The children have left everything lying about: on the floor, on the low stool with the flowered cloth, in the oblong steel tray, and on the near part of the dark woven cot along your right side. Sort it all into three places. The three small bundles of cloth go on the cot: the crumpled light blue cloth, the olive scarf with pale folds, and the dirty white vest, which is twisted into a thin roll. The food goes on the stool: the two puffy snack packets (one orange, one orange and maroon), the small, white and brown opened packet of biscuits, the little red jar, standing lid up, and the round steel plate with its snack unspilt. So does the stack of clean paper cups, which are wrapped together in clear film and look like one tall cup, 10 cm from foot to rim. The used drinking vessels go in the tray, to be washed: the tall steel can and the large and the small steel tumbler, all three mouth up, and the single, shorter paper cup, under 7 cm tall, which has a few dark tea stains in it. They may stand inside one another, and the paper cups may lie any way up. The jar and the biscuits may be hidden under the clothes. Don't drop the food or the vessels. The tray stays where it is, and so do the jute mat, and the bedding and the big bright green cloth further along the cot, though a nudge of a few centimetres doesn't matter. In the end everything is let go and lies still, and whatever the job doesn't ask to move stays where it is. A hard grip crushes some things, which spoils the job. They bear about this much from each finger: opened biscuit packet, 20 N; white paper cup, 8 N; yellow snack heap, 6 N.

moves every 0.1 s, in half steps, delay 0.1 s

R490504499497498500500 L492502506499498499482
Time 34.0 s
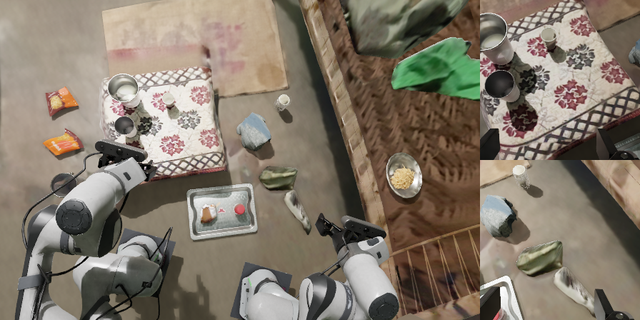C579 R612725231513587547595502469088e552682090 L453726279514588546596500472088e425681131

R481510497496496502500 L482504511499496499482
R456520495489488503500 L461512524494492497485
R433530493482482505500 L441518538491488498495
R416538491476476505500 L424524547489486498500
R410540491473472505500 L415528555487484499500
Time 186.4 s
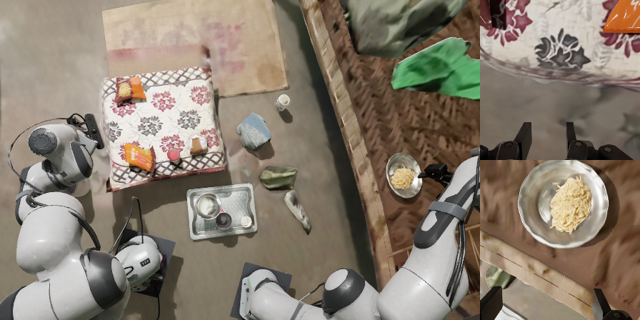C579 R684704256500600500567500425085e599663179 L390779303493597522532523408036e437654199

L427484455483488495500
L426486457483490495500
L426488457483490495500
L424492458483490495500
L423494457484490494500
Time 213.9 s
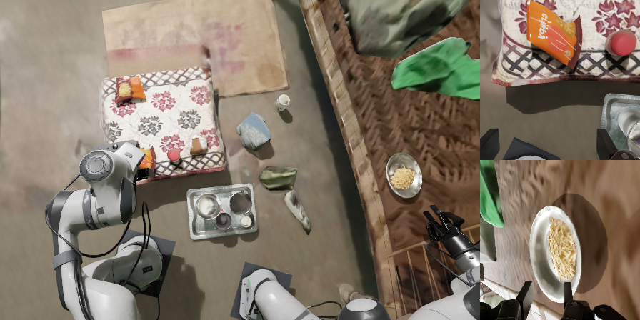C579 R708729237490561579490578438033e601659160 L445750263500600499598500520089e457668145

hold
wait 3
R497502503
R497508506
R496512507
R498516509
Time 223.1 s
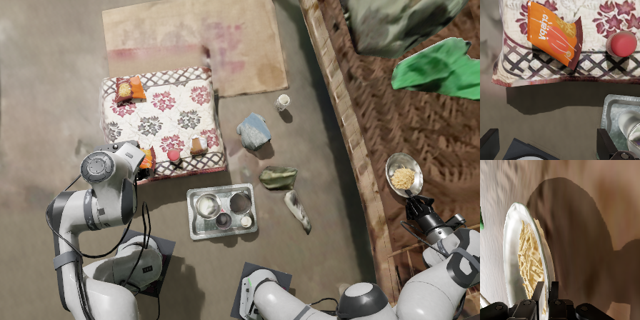C579 R705750252490561579491578438010e605662168 L445750263500600500598500520089e457668145

R516408509509502505490
R519402509509502505490
R519412509509502505490
R519426509506502505490
R516446506506502505490
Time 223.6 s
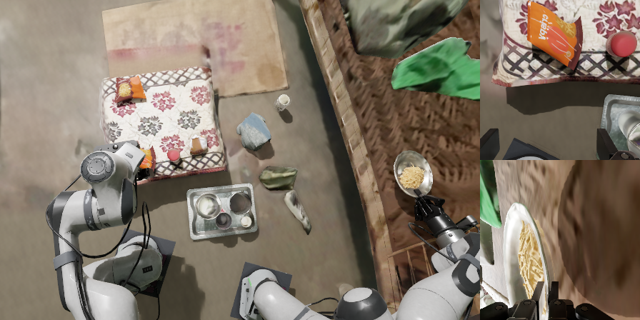C579 R706739253491558581492581441009e603661166 L445750263500600500598500520089e457668145

R513462506503502506490
R512470505503502506490
R512472505503502506490
R512472505503502506490
R512472505503502506490
R512474505
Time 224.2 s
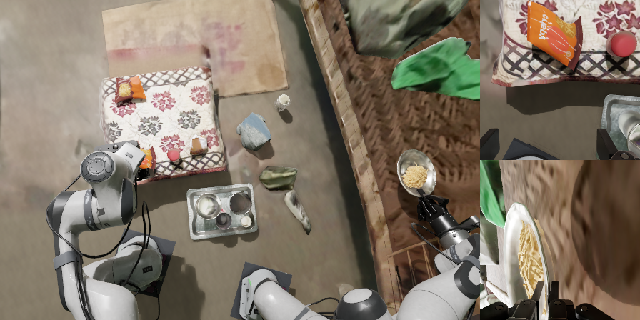C579 R706736253491557581491581442009e603661166 L445750263500600500598500520089e457668145

R511482502
R507492501
R504502501
R503506503
R502508504
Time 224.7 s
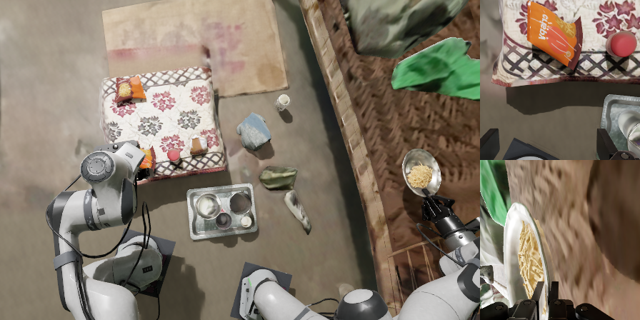C579 R707733253490556582489581443009e603661166 L445750263500600500598500520089e457668145

R502506504
R502504504
hold
hold
hold
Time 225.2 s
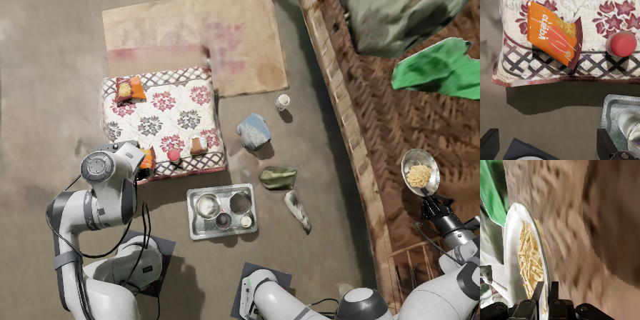C579 R707734254490557582489581443009e603661166 L445750263500600500598500520089e457668145

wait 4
R493498505
R488496510
R464490527500496500490
R444486544501492499490
R438484544501492499490
R426482549500492497490
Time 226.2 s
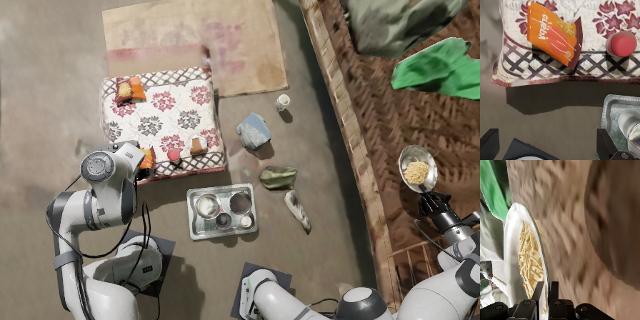C579 R702733261486556582492582443009e602661167 L445750263500600500598500520089e457668145

R419482545500494497490
R414486544499494499490
R407488542497492497490
R406492541497492497490
R407494540498492496490
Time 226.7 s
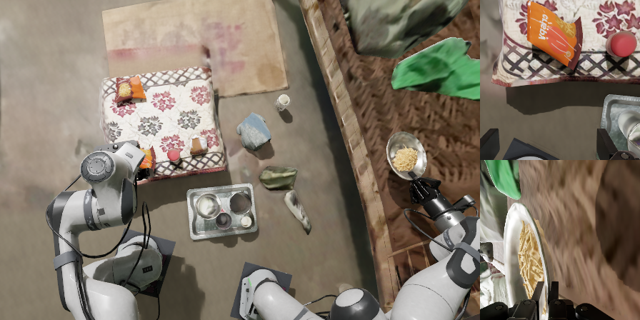C579 R690730271480555581497582443009e598659167 L445750263500600500598500520089e457668145

R407496537498492496490
R405498535498492496490
R407500534498492496490
R405500533498490496490
R405502533500490497490
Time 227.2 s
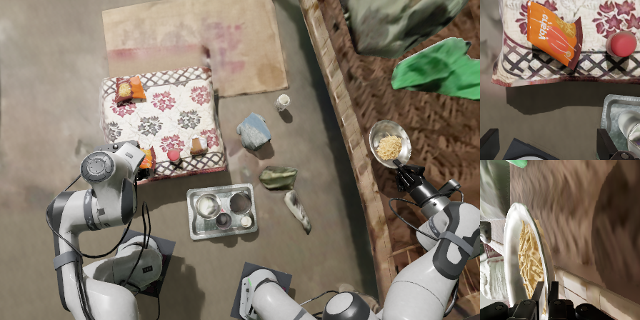C579 R674729281474555579502582443009e594658167 L445750263500600500598500520089e457668145

R408502532500490497490
R408504532500490494490
R408504532500490494490
R409506531501490496490
R408506530501490496490
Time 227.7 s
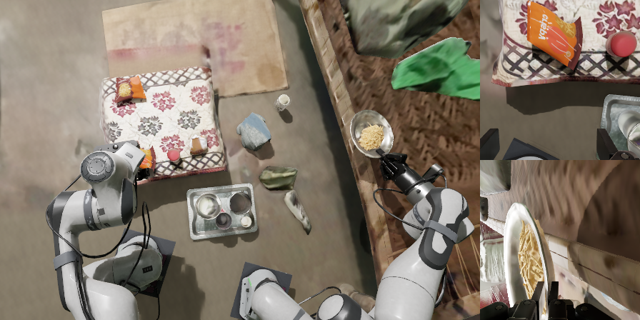C579 R658729291467555576508582444009e591657167 L445750263500600500598500520089e457668145

R408508530503488494490
R411508530503488494490
R409508531503488494490
R409510531505488494490
R412512531505488494490
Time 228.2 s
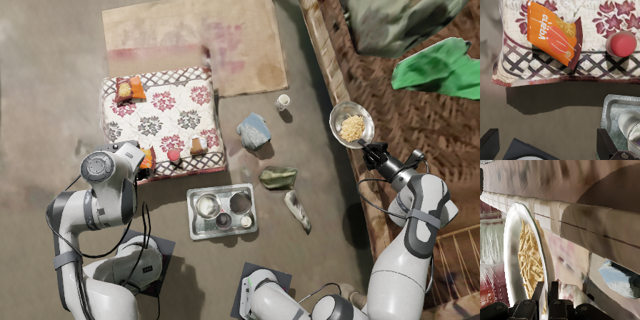C579 R640731300459556572515582445009e588657169 L445750263500600500598500520089e457668145

R412514531505488494490
R412514531505488494490
R415516531507488495490
R414520532507488495490
R415524534506488497490
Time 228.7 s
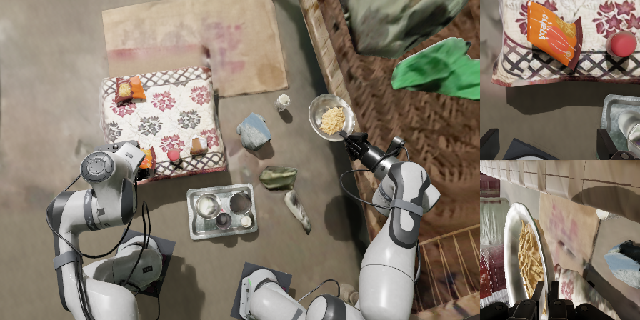C579 R624732306453555569521583448009e586657170 L445750263500600500598500520089e457668145

R419526535504488496490
R419528535504488496490
R420528538505488494490
R421528539507488495490
R420528540507488495490
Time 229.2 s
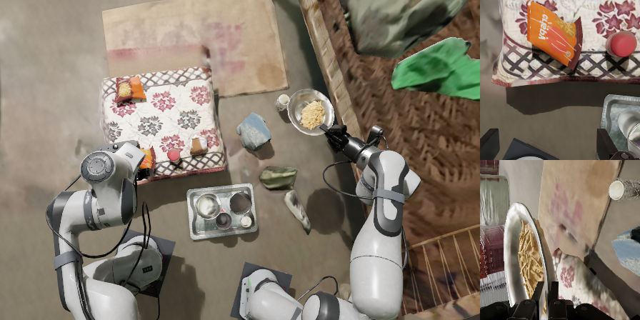C579 R608736313447555564527583451009e585658174 L445750263500600500598500520089e457668145

R421528542507488495490
R423528543507488495490
R424528545506488497490
R424530545506488497490
R424530545506488497490
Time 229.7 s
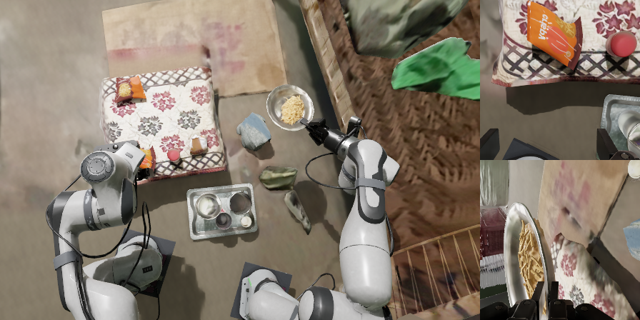C579 R591741319441555559532583455009e584659179 L445750263500600500598500520089e457668145

R423532546508488497490
R423532546508488497490
R423534546507488495490
R423536543507488495490
R423536543506490497490
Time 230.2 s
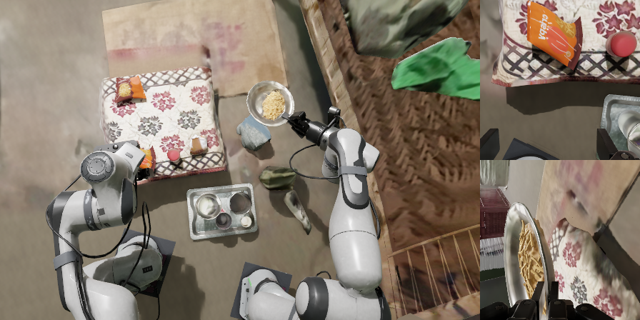C579 R575747325436555554537584459009e583662185 L445750263500600500598500520089e457668145

R423538543507490498490
R423538543507490498490
R423540543508490497490
R423540543507490495490
R423542543506490497490
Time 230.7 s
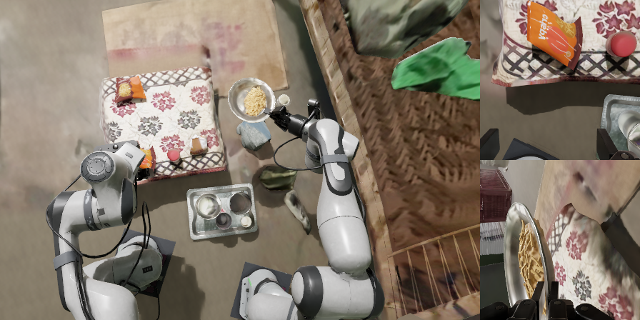C579 R559753331431554549540584464009e582666193 L445750263500600500598500520089e457668145

R420542543506490497490
R421544542506490497490
R421546542507490495490
R421548542507490495490
R421548542507490495490
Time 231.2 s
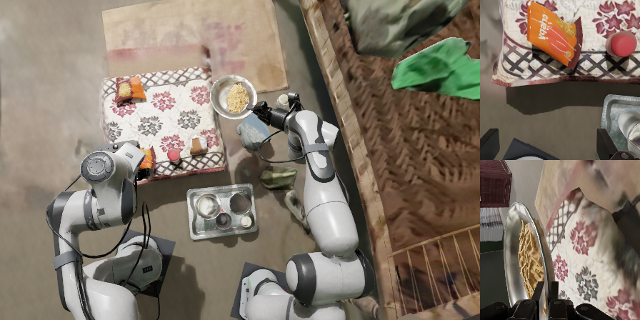C579 R543760336428553544543585468009e581672201 L445750263500600500598500520089e457668145

R423550540506490497490
R423550540506490497490
R421552539507492495490
R421554539505492494490
R420556538505494494490
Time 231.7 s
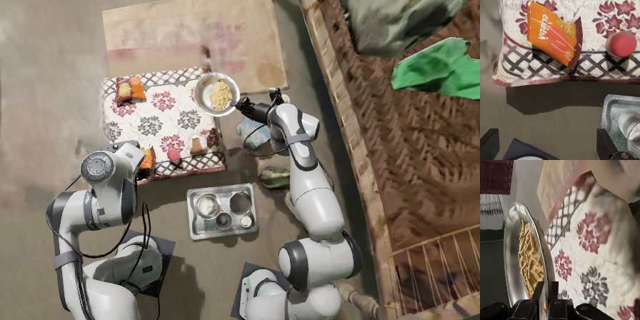C579 R527768342424552540544586472009e577680210 L445750263500600500598500520089e457668145

R420556538505498494490
R422558538504500493490
R421558536503500494490
R421558536
R420558538
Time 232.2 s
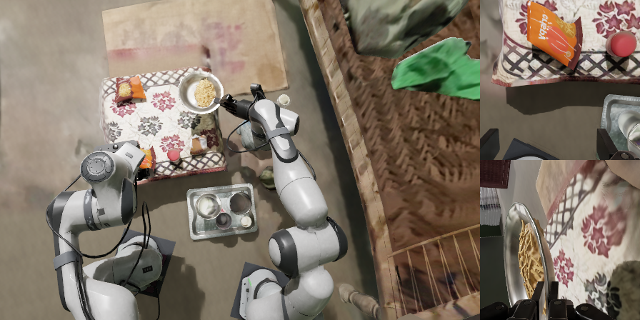C579 R513775346424552539545585474009e573687216 L445750263500600500598500520089e457668145

R421560539
R421560539
R422564538
R422566538
R436576531
